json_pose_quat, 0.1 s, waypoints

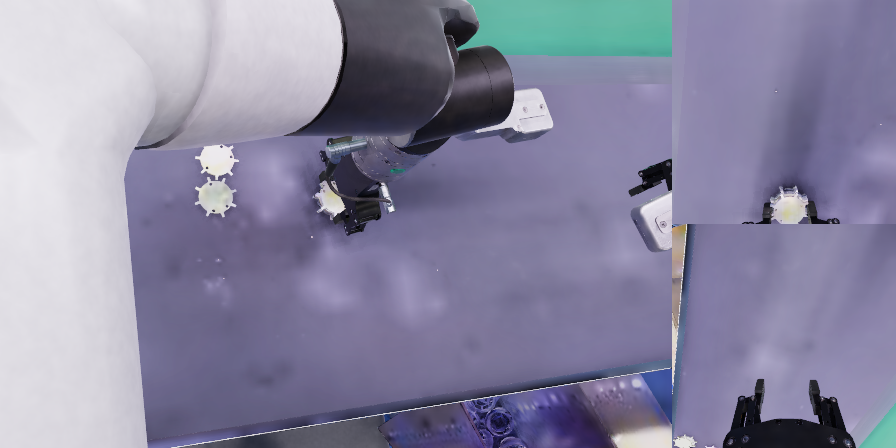R 286 -369 100, 0 0 -100, 95 30 0, 50. L 349 -42 26, 1 0 -100, -98 -17 -1, 40. Camera 166 185 697, 21 -30 -93, -15 -95 28
{"right": {"position": [0.286, -0.369, 0.100], "rotation": [0.002, -0.592, -0.806, 0.001], "gripper": 0.050}, "left": {"position": [0.349, -0.042, 0.026], "rotation": [0.002, -0.766, 0.643, -0.005], "gripper": 0.040}}

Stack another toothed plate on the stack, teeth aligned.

{"right": {"position": [0.285, -0.368, 0.099], "rotation": [0.002, -0.596, -0.803, 0.002], "gripper": 0.049}, "left": {"rotation": [0.002, -0.765, 0.644, -0.005], "gripper": 0.035}}
